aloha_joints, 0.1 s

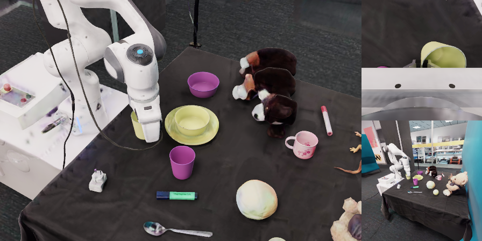R joints -13 -22 -8 -150 2 124 -22, 361 -133 122, -7 8 -99, -71 70 11, 3. Camera 904 -864 982, -37 64 -68, 87 50 0
[-0.231, -0.380, -0.145, -2.614, 0.031, 2.170, -0.386, 0.03]

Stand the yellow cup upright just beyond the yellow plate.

[-0.227, -0.380, -0.134, -2.591, 0.031, 2.143, -0.365, 0.00]
